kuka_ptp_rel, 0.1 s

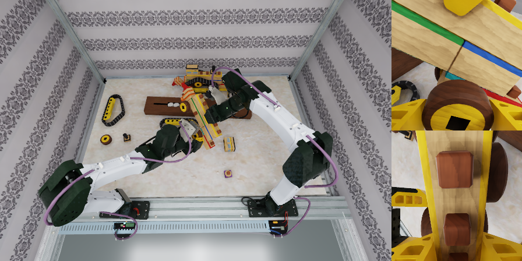R joints 26 98 92 -60 -30 -1, 316 -52 207, 9 60 -79, 59 -67 -45, 31. L joints -44 77 37 14 3 0, 268 5 153, 57 -69 -44, -76 -65 2, 51. Camera -102 2 848, 49 1 -87, -1 -100 -1

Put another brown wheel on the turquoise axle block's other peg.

R: GRIP(0.0)
L: PTP_REL {A1 0.06, A2 0.04, A3 0.02, A4 0.06, A5 0.05, A6 0.03}
L: GRIP(11.0)
